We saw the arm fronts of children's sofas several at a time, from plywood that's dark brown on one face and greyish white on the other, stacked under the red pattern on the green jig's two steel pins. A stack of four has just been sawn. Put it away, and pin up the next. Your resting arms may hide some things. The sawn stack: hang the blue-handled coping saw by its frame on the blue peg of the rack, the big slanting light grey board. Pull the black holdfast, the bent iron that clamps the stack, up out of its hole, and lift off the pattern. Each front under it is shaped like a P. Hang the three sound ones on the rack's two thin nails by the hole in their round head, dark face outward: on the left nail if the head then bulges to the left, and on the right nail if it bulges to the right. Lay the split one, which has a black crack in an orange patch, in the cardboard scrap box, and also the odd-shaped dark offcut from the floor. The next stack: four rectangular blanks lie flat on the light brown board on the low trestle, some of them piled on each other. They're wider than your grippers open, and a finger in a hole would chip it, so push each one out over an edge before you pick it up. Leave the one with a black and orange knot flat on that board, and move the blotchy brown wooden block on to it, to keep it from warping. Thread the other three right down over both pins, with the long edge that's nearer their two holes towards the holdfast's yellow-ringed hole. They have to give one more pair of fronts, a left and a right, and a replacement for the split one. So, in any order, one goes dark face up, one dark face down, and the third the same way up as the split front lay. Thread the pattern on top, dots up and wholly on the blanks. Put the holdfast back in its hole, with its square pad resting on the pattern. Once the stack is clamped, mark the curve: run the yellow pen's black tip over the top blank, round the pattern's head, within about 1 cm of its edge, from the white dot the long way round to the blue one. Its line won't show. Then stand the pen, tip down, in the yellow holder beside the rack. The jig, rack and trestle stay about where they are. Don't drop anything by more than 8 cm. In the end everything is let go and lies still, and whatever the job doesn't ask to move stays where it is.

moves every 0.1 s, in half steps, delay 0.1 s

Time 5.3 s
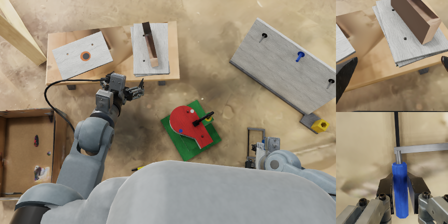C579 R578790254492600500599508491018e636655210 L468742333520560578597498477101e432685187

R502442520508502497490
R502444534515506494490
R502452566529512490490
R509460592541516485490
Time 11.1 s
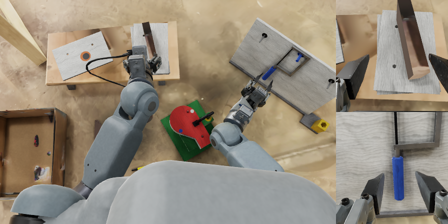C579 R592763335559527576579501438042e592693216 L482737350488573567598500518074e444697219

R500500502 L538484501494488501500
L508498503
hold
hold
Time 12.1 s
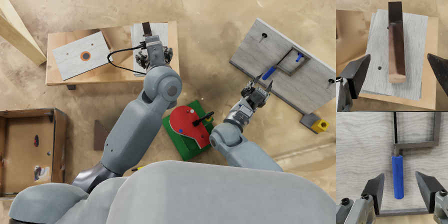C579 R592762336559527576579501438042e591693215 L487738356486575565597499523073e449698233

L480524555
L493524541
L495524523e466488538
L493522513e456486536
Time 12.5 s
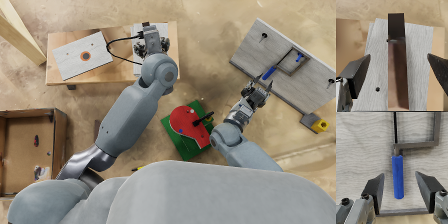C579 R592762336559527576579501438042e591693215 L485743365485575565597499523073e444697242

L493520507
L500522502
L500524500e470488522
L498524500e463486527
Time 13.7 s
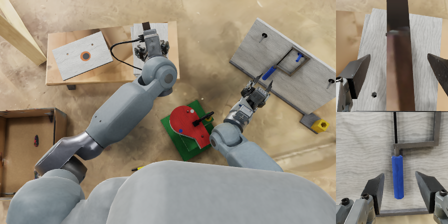C579 R592762336559527576579501438042e591693215 L484751366485575565597500523073e434693250

hold
L498500500502500502460
L500500500502500502460
L500502498500500500460
L500500500500500500460
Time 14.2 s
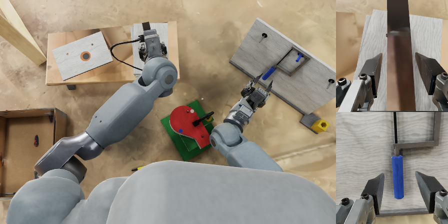C579 R592762336559527576579501438042e591693215 L484751366484574565597501523033e434693250

L500500500500500500467
L500500500500500500466
L500500500500500500466
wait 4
L494478499500502500490
L488456499498506502490
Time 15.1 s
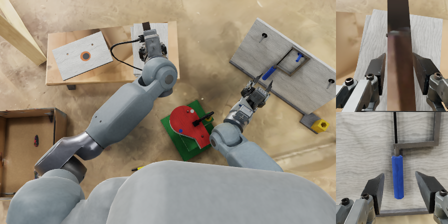C579 R592762336559527576579501438042e591693215 L484751365484575565598501522033e430692250

L452452502497518504490
L424460503495532505490e373442513
L385468500495540509490e330406510
L381466498495546511490
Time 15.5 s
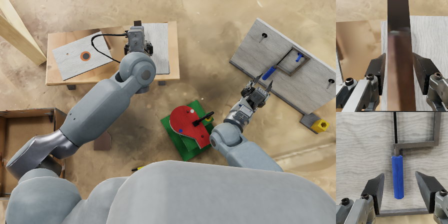C579 R592762336559527576579501438042e591693215 L469745364495578563600505501033e411681250

L378480491498546504490
L378492489502546500490e363346480
L369512482502544498490e390348477
L369522482503542496490
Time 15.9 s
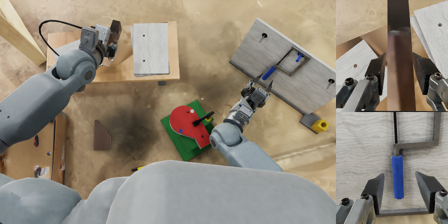C579 R592762336559527576579501438042e591693215 L445743362519577561594504466033e384655246

L373524483503536496490
L379528480502534496490
L410528489502524496490
L427532497502512500490
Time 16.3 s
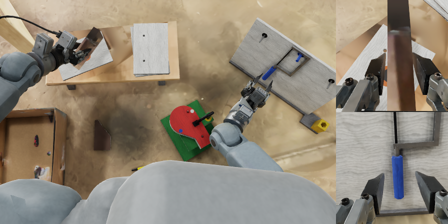C579 R592762336559527576579501438042e591693215 L422748358538574555582501442033e376641244

L470532502502506500490
L490534503
L506524503
L504518503
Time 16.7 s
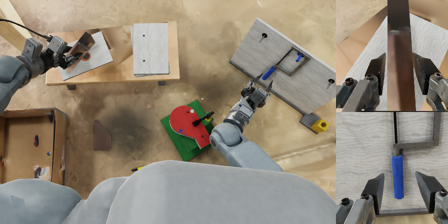C579 R592762336559527576579501438042e591693215 L420754358538574555581502441033e377643244

L502508504
L502502504
L502496504502502498530
L504496503502502498530
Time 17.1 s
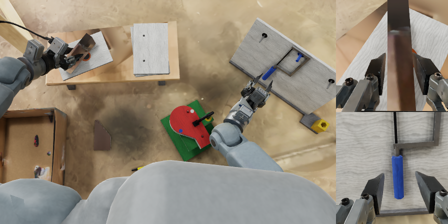C579 R592762336559527576579501438042e591693215 L420755357539574555581501441036e377645245

L502498504500500500526
L502500504500500500509
L504500502
hold
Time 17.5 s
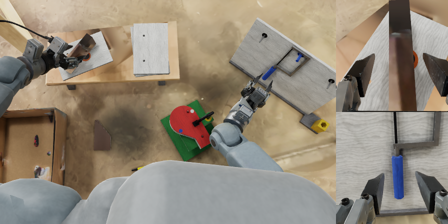C579 R592762336559527576579501438042e591693215 L420755358539574555581501441062e377644245

hold
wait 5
L498474496
L495448491
L496434470496494502500
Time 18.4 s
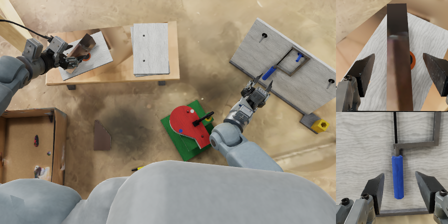C579 R592762336559527576579501438042e591693215 L418748357538574555582501442062e375637243

L508436449490488503500
L533458407482478504514
L546480382479470507514
L558512360474472505517
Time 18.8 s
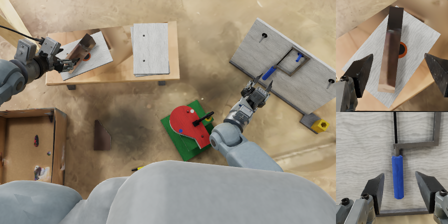C579 R592762336559527576579501438042e591693215 L421741340523582553592500461076e371624238

L556528362476474505510
L545552370480478504508
L540566378482482502500
L532576381482482502500
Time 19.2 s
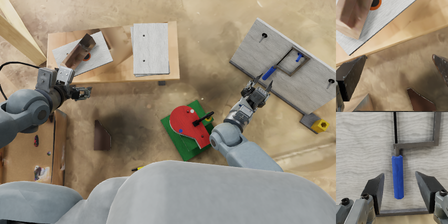C579 R592762336559527576579501438042e591693215 L427750318512588545597499476085e370621237

L531576386484482502500
L528578384484482502500
L526578384484482504500
L524572394486482504505e514568466
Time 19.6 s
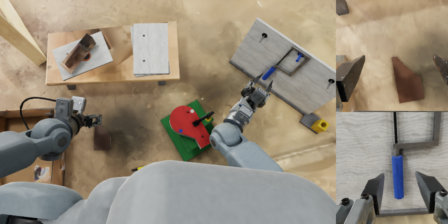C579 R592762336559527576579501438042e591693215 L432765296504592538599500489085e372631234

L523566403488484501505e518564462
L510548430490486503500
L506534451492492503500
L503516477
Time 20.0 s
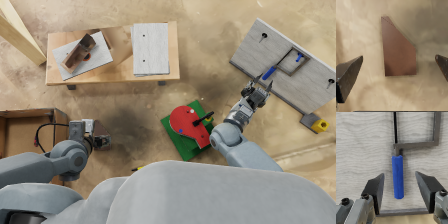C579 R592762336559527576579501438042e591693215 L436775282499595532600501499090e374641229

L499508488
L496502498
L498500498
hold
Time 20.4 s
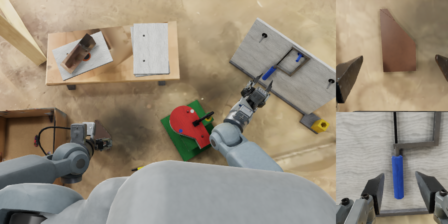C579 R592762336559527576579501438042e591693215 L436776281499595531600501499090e375644228

hold
L502522498500498500500
L502544500500496500500
L502558498500494500500
L498556502
L498544500
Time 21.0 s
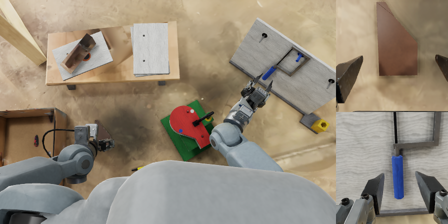C579 R592762336559527576579501438042e591693215 L437786280499595531600501502090e378650227

L496530502
L498522502
L500522502498498500500
L500524502
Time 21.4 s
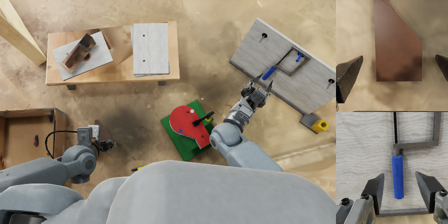C579 R592762336559527576579501438042e591693215 L436792280498595531600501502090e380655226

L500522502
L498514500
L498506500
hold
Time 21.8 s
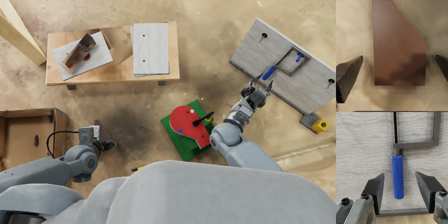C579 R592762336559527576579501438042e591693215 L436794280498595531600501503090e382657226

hold
hold
L502500500500500500460
L502500500500500500460
L500500500500500500460
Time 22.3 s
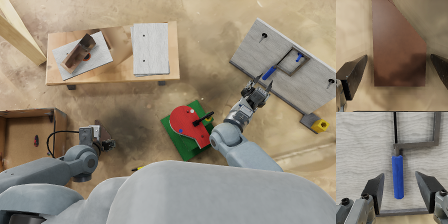C579 R592762336559527576579501438042e591693215 L437794281498595531600501503064e382657226

L498500500500500500460
L498500500500500500460
L498500500500500500460
hold
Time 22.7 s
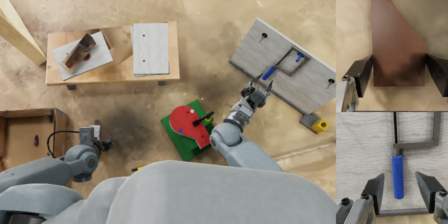C579 R592762336559527576579501438042e591693215 L437794281498595531600501503064e381655226

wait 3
L498476498
L498452498
L495432491
L492424481502498498490
L476408465500496498490
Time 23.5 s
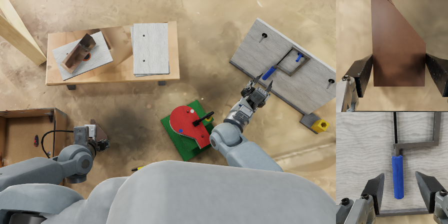C579 R592762336559527576579501438042e591693215 L432780278497595531600502505064e375641229

L470394453500496498490
L454392451500494498490
L447398448500492498490
L422420455500490500490
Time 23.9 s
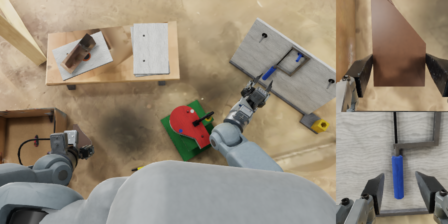C579 R592762336559527576579501438042e591693215 L421761271495595532600502510064e371618235

L408442453498488498490
L383468462498486500490
L373488469498484500490
L367518484498484502490
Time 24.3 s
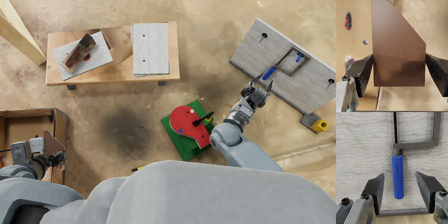C579 R592762336559527576579501438042e591693215 L400754264494595531598500521064e372599244

L369540498498484502490e498510502
L393574515498486502490
L415598528500490504490
L442602535502492502490
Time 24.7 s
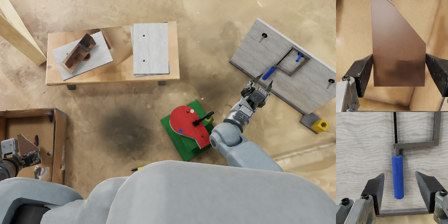C579 R592762336559527576579501438042e591693215 L379768265490596528595501530064e371604242

L448594540502494502490
L464572535502494502490
L473552525
L486544516
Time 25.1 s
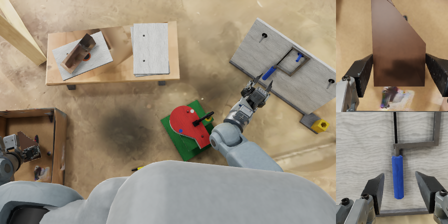C579 R592762336559527576579501438042e591693215 L371783270489595528594502533064e370621233

L493542511
L499540506
L499538506
L500522504
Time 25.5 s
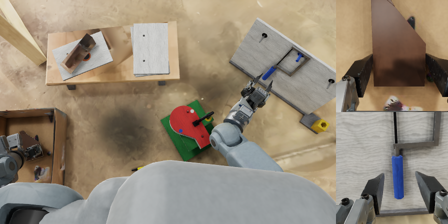C579 R592762336559527576579501438042e591693215 L370792271488595528594502533064e371629229

L500506504
L502500504
L504500503
L504500503
L504500502
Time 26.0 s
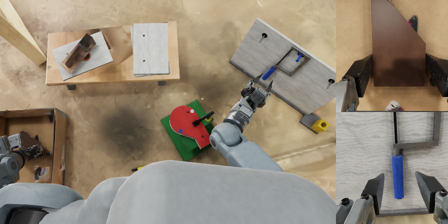C579 R592762336559527576579501438042e591693215 L370792272488595528594502533064e371632229

hold
hold
L502500500500500498520
L502500500500500498520
L498500498500498500517
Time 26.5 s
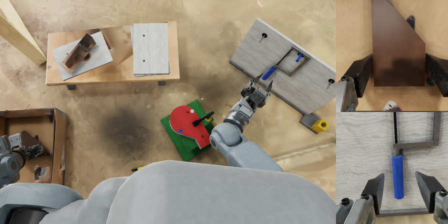C579 R592762336559527576579501438042e591693215 L371792272489595528594501533080e371632229

L496500498500498502505
hold
hold
hold
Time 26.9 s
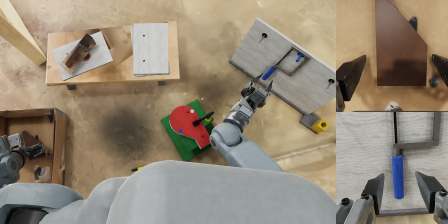C579 R592762336559527576579501438042e594692214 L370792272488595529594501534083e371630229

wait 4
R485488490496488502500 L500484500
R469476480493476505500 L500468500
R447460462491460505500 L498452502
R426446453489448507500 L502448500
R413442434485442508495 L502458498
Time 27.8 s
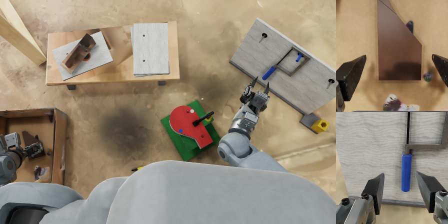C579 R583756329537535586592500461042e607683206 L370784272488595529594501534083e370624232

R405438427485438508495 L503470496
R401446417485436508495e598394462 L502484496
R405452413487438506500e583396474 L500494498
R412460406486442502500
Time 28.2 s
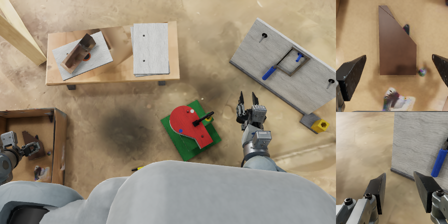C579 R562745310489547588599503511037e629661199 L371780272488595529594501534083e370618234

R416466403488444499500
R422476407490450499500
R431482414492456499500
R450486436494468501500
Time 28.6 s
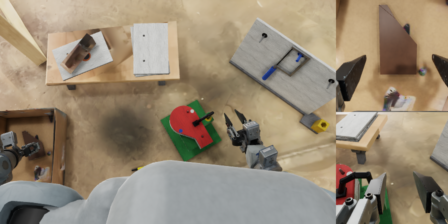C579 R549741294463552577591503541037e638648199 L370780272488595529594501534083e370618234

R468492453494478501500
R485496478496488498500
R495498493
Re497502492
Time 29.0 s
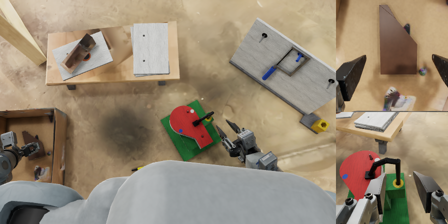C579 R545739289456554572587505550037e640643200 L370780272488595529594501534083e370618234

hold
hold
hold
hold
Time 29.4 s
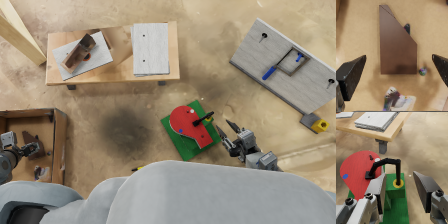C579 R545739288456554572587505550037e640644199 L370780272488595529594501534083e370618234

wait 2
R495518509
R488538518
R489546524
R490548521502502500500
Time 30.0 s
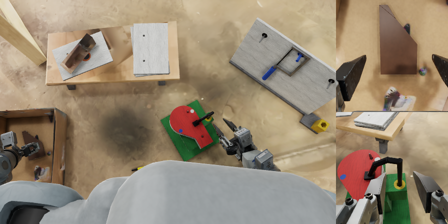C579 R542745291455554572586505550037e637649199 L370780272488595529594501534083e370618234

R492536517
R493524513
R494516515
R492514513
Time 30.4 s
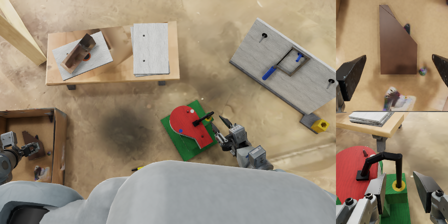C579 R540750295456553573587504549037e633657199 L370780272488595529594501534083e370618234

R492514513
R492514515
R492514515
R492512515
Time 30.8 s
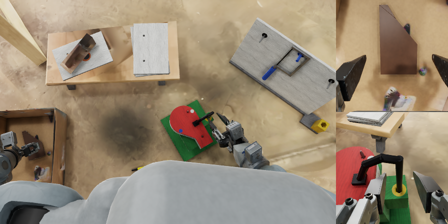C579 R539752298456553573587504549037e632659200 L370780272488595529594501534083e370618234

R495508509
R498504502
R500504498500500498463
R498502498500500498463
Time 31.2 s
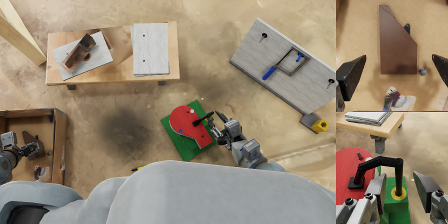C579 R538753299456553573587504550025e631661200 L370780272488595529594501534083e370618234

R500500500500500500475
R500500502500500500491
R500500500500500500491
R500500500500500500491
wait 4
R498486500502500498491
R498472500
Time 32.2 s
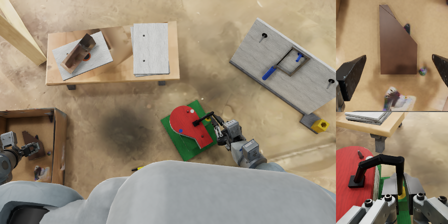C579 R538753298457553573587503549010e631661200 L370780272488595529594501534083e370618234

R496462498503500496491
R498458498
R498448498
R500442500
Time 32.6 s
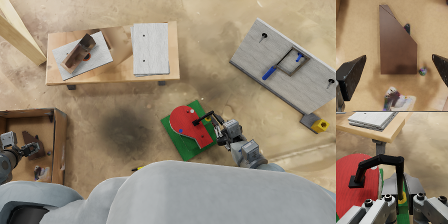C579 R538745298458554573587501550010e633657200 L370780272488595529594501534083e370618234

R513458490488510501491
R528474481474518505491
R539482471463524510491
R548484466457530513491
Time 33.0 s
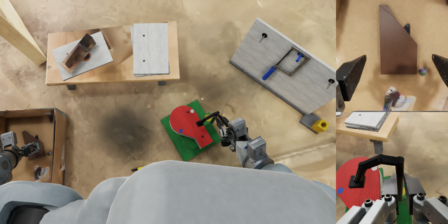C579 R543741293464565567592513537010e638649200 L370780272488595529594501534083e370618234

R550486464455532513491
R548490462453532512491
R546502462453532512491e512468499
R544514462453532512491
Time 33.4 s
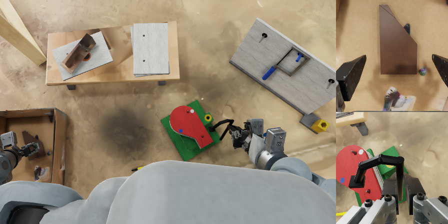C579 R553740284471583547595531505010e641641200 L370780272488595529594501534083e370618234

R543536459453532512491
R541548459453534512491
R541566455451534510491
R535578456451534512491
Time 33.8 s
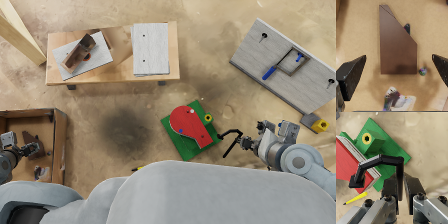C579 R559750273470593520588535469010e641643200 L370780272488595529594501534083e370618234

R533588454451534512491
R534594452451534510491
R532596450451534510491
R534598446449534510491
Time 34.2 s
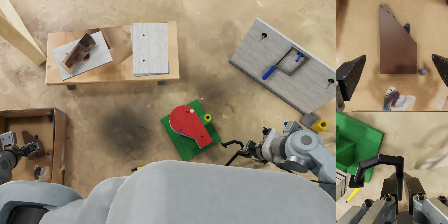C579 R563767262462592494573526437010e636653201 L370780272488595529594501534083e370618234

R532588452455532509491
R531580456459528507491
R522568469472518505491
R516560482484510502491
